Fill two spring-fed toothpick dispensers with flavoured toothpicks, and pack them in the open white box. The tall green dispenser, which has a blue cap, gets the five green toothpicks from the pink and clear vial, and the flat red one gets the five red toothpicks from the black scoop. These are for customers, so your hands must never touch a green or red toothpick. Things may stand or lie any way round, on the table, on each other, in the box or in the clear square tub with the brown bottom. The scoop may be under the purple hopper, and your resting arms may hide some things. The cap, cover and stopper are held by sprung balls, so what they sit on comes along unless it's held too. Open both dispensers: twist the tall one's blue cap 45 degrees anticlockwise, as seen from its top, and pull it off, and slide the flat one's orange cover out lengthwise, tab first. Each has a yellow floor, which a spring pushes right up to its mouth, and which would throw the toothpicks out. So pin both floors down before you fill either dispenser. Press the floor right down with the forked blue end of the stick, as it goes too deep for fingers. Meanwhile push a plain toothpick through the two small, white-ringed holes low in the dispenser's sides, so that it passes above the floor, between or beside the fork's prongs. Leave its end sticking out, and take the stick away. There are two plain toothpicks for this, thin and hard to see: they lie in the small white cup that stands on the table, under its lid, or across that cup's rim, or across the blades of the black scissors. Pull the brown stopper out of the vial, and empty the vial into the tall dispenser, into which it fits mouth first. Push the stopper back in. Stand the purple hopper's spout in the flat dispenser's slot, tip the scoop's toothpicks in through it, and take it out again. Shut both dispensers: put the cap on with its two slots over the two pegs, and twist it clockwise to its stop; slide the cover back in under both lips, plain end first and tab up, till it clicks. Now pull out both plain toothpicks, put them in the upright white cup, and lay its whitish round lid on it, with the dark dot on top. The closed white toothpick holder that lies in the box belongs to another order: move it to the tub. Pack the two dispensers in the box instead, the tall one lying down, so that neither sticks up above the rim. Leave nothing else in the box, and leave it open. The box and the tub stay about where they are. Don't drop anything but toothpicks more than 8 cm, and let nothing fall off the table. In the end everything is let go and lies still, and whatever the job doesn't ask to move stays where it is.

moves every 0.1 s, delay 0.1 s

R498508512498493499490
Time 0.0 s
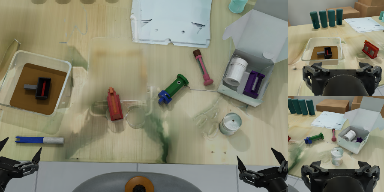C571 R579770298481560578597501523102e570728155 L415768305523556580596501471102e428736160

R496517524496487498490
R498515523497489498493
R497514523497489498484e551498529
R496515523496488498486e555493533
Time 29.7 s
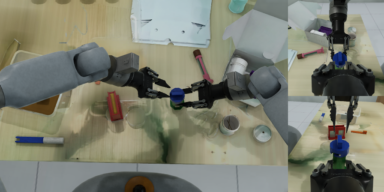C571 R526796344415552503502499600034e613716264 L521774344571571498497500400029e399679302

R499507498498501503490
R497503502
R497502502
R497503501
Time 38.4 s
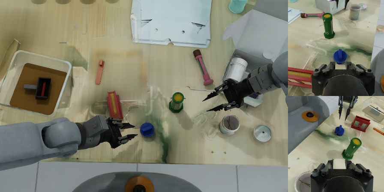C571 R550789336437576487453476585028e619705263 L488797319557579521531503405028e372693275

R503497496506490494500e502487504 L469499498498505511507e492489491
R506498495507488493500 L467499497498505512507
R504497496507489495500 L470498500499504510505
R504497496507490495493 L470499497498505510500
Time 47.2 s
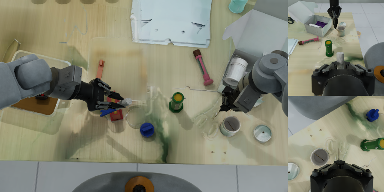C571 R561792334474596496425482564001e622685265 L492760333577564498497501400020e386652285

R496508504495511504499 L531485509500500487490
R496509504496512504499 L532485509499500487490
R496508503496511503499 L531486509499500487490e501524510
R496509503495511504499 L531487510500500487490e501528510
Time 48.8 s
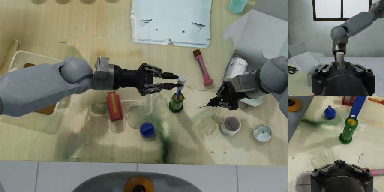C571 R551802342446584499489494599001e619697267 L529750343599514498498501400020e396687300

R497509502495510503499 L500498501
R496506500498505501499e499510498
R493503501499503501499e499509498
R491503499498503501499
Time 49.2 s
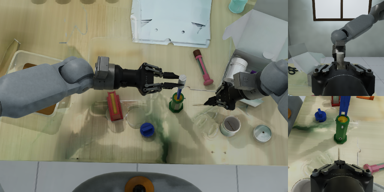C571 R550803343445583501497497600001e619699267 L529750344599513498498501400020e395689299

R492503499498503501499 Le496508497
R493503500499503501499 Le496509496
R493503499
R492503499499502501499
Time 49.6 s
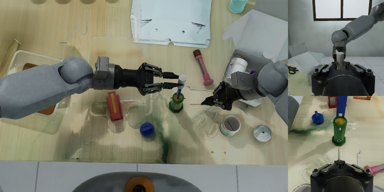C571 R547804343444583502501499600001e618701267 L529750344599513498498501400020e394690298

R493502499
R496502498
R498501498
R498501499
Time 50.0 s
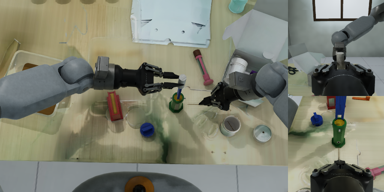C571 R546805343443582502502500600001e618701267 L529750344599513498498501400020e395692298

R499501499
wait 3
R497501499 L501511500
R495500500 L502523499502500500490
R493500500 L502533499
R494500500500500501499 L500535500e506531497
R496500500 L499527500e502528495
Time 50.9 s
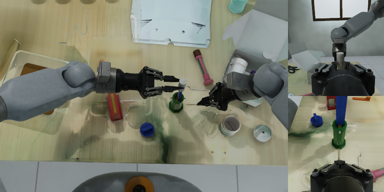C571 R544805343443582502502500600001e618701267 L530761343599513498497503400020e397698298

R497500499 L499521501
R497499500 L499518502
R497500500 L499519501
R497500500 L499516501e503518495
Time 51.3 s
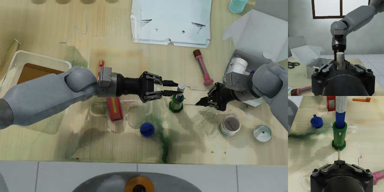C571 R544805343443582502502500600001e618702267 L530767343599513498498503400020e398705297

R497500500 L499514500e501518494
L499509501
L499507501
L500508501
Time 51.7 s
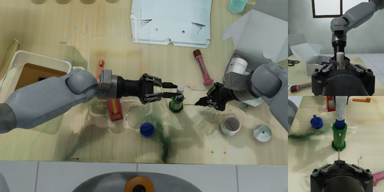C571 R543805343443582502502500600001e618702268 L530770343599513498498502400020e398709296

L500508500
L500508500e501513495
L500508500e501514494
L499507501
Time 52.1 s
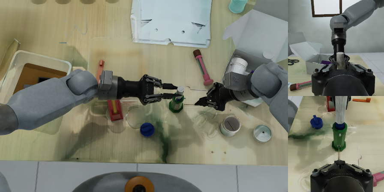C571 R543805343443582502502500600001e618702268 L530772343599513498498503400020e399711295

L499505501
L500504501
L500504501
L499504500
L499504500
L499504500
L499504500
L499504500
L499504500
L499504500
L499504500
L499503500
L499503500
R499500500 L500502500
R498500501 L500501500
R496500500
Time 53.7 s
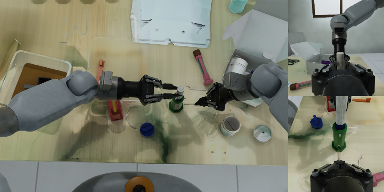C571 R542805343443582502502500600001e617702268 L530772343599513499498503400020e399712294

R495500500
R494500500
R494500500 Le499507496
R497500500 Le499507496
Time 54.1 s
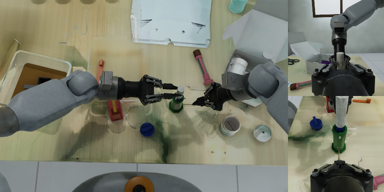C571 R540805343443582502502500600001e617702268 L530772343599513498498503400020e398713294

hold
hold
hold
R495500500
R490500500
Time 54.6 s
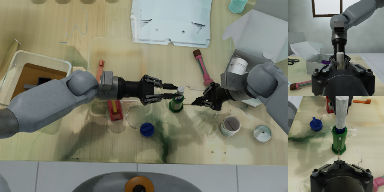C571 R539805343443582502503500600001e617702269 L530772343599513498498503400020e398714293

R486500500
R488500500
R491500499
R495500499
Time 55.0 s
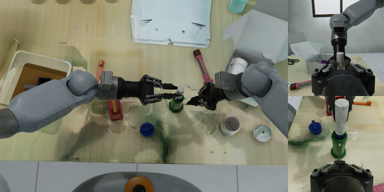C571 R535804343443582502502500600001e616703270 L530772343599513498498503400020e398714293

R495500499
R494500500
R493500500
R493500500
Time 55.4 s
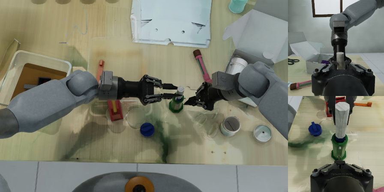C571 R533804344443582502502500600001e615703270 L530772343599513498498503400020e398714293

R495500500
R497500500
hold
hold
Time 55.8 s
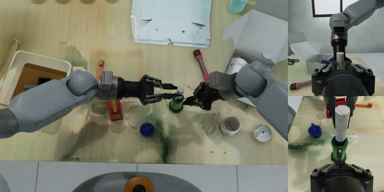C571 R532804344443582502502500600001e615703271 L530772343599513498498503400020e398714293

hold
R500500500500500500514
R500500500500500500509
R500500500500500500506
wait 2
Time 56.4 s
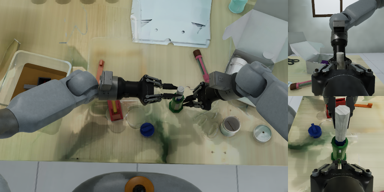C571 R532804343442582501503500600008e616702269 L530772343599513498498503400020e398713293

hold
R511490499499502500500 L500497500
R522480498499504499500 L500493500
R530472500499504498500 L500490500
R521474499498507497500 L502475500
R514478498497511496500 L503461501
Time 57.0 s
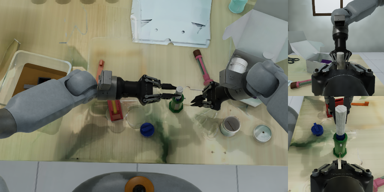C571 R542796342446584503512504599008e620698265 L529769343599516499498501400020e395711292

R508482495497511496500 L504456501e489491496
R508486496498510496500 L505454501501501497490e489493495
R508489496498510497500 L505452500501501497490
R509490495497511497500 L505451500501500497490
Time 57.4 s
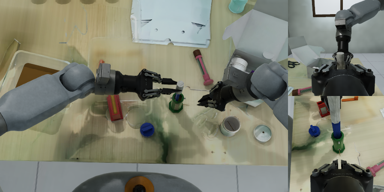C571 R545792340451587507526507596008e623695260 L529758343599516498498501400020e392708291

R511490494496514495500 L505464501501500497490
R512490493495516494500 L505480499501501497490
R512491492495516494500 L504490500
R513492493495516494500 L504490501
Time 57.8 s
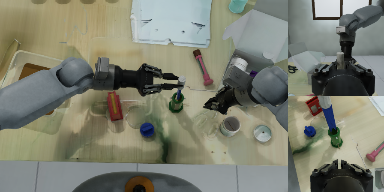C571 R549790337460591510548512587008e625689258 L529751343599515498498501400020e390705291

R515493492495516493500 L504490500
R521493492495516491500 L504490500
R523493492494516491500e487436518 L504490500
R522493493495516491500e485447516 L504490500
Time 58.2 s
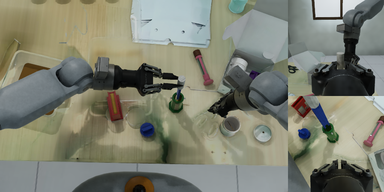C571 R554788333469595510569515571008e623671262 L529751343599515498498501400020e390705291

R520493495495516491500 L504490500
R517495492495516492500 L504490500
R517496492495516493500 L504492500
R516497491494516493500e485473510 L503494500
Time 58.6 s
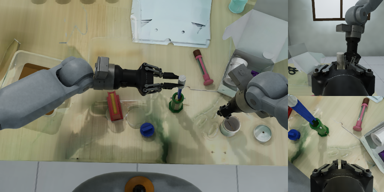C571 R561787330482598508585512551008e618657267 L529750343599513498498502400020e390705291

R516497493494516493500e484476512 L502497500
R516498494495516493500 L501498500
R516501494496516493500 L501498500
R513503494496514494500e481482515 L501498500
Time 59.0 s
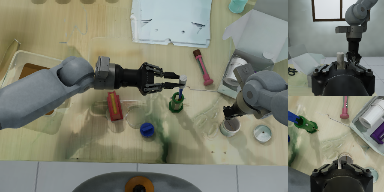C571 R567787325493600502597506525008e611649272 L530749343599513498497502400020e390705291

R509503496497509496500e478479516 L501498500
R511503500498506496500 L501498500
R509504500499506497500
R507504501499506497500e483489512
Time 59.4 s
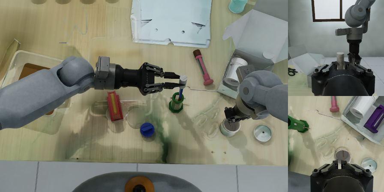C571 R569789324497600499599503515008e605644277 L530749343599513498497502400020e390705291

R505505499499505498500e479487514
R508503501499504498500
R508503501499504498500
R506503501499504498500e488495508
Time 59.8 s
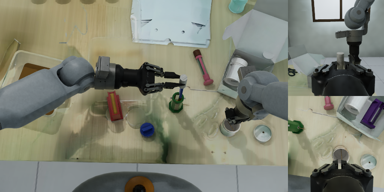C571 R571790323499600496600501509008e600642281 L530749343599513498497502400020e390705291

R504503500500503498500e487494508
R504501501
R502499502
R501499502
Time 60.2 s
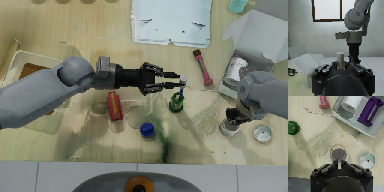C571 R572791323501600496600500507008e598641282 L530749343599513498497502400020e390705291

R501499502
R501499502
R501499502
R501499502
R501499502
R500499502
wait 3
R501510502499495500500
R502518503499491501500
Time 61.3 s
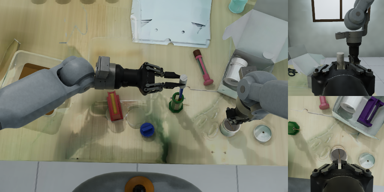C571 R572792324501600497599499510008e598642283 L530749343599513498497502400020e390705291

R502517500499493501500
R501514498499497500500e486503513
R500513499e482501515
R503513499499498499500
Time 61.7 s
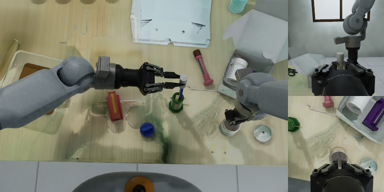C571 R572798324500600496598500517008e595644286 L530749343599513498497502400020e390705291

R503509498
R501508499
R500507500e487500509
R500508499e484499510
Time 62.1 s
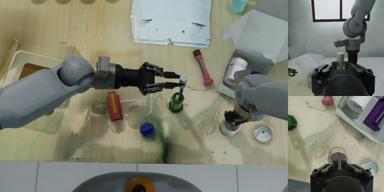C571 R572801324500600496598501518008e592645290 L530749343599513498497502400020e390705291

R503507499
R503508498
R501508499
R500505499500500500491e493502505
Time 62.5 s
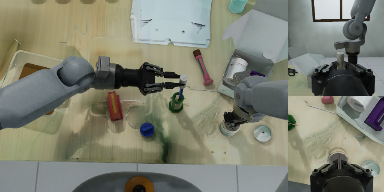C571 R572803324501600496598500518008e589646292 L530749343599513498497502400020e390705291

R500502500500500500491e494500504
hold
hold
hold
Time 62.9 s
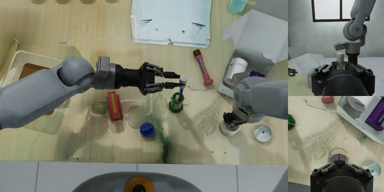C571 R572804324501600496598500518001e588644292 L530749343599513498497502400020e389705290

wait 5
R500486499 L486502500500498500490
R500471499 L472504500500496500490
R499461501 L463508500500495501490
R499471501 L475507497
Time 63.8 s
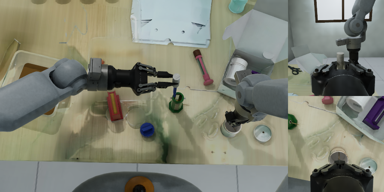C571 R573794323501600495598500518001e588638288 L520749344599513503502503400020e384704286

R496473506502498501499 L474507496499498500490e484504482
R492470510503496502499e488475490 L468507496499497500490e481504477
R490465515504495502499e485471488 L460509500500495501490
R496477510503497500499 L477504499
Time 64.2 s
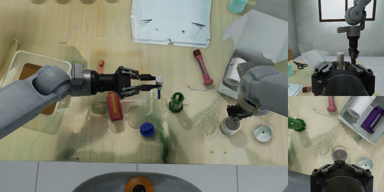C571 R570782327499600499597501523001e586631284 L508752344599513507507502400020e377704278

R491490515504495502499 L478504498500497500490
R483497522505491504499e489498505 L471505497500497500490
R477497531507489505499e486499508 L460509498499495501490
R488498519505493502499 L476506498499497500490e489502482
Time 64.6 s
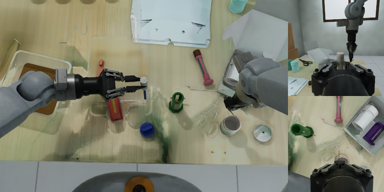C571 R565780335495600505594503533001e583628284 L498752344598513512511503401020e372703272

R486501516504494502499 L477506497499497500490e490503482
R478503519505491504499 L470505498500496500490
R473504524506489505499 L460508499500495501490
R483503515504493504499e492504507 L476506498
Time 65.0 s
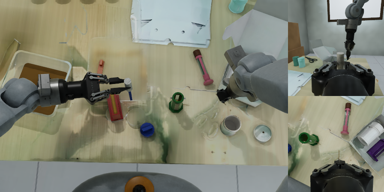C571 R557781343489599511589505545001e580630287 L486754343598513517517503401020e368702265

R481504515504492504499e493506508 L480509499499498500490
R476506519506489504499 L476512499499497500490
R473506520506490505499 L472516500499496501490
R471506518505489506499 L484511499e497505490
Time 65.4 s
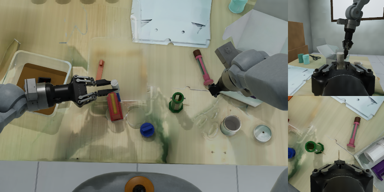C571 R549782350481597516582507557001e579634290 L478758343597513520520502402020e366701261

R468506519506487506499 L495506498e499506495
R473506516505489505499e506517508 L498502500
R471506513504488506499e508518507 L498502499
R467507513505486508499 L498502499
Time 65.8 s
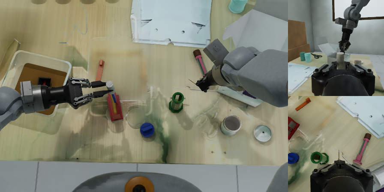C571 R538784356470594519570508571001e579639293 L477758343597513520520502402020e365702259

R472505510504490506499 L498502499
R473506507504489505499 L499502499
R465506508505485507499 L499502499
R473506505503489505499e503517507 L499502499
